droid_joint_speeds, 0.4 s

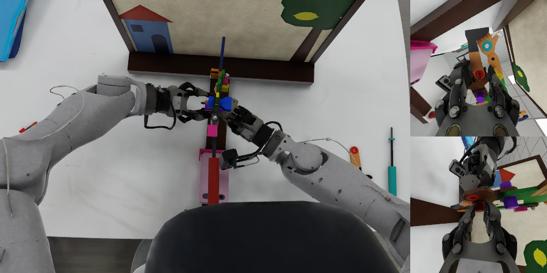R joints -52 -52 11 -78 -119 27 -13, 427 -6 135, 56 82 -6, 25 -10 96, 19. L joints 21 -64 19 -53 -112 21 -47, 442 24 124, 4 -92 -38, 92 -11 37, 35. Camera 193 31 1072, 17 0 -99, 1 -100 0

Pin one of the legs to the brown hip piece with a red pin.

[0.00, 0.00, 0.00, 0.00, 0.00, 0.00, 0.00, 1.00, -0.06, 0.07, 0.04, 0.12, 0.04, 0.23, -0.23, 0.70]
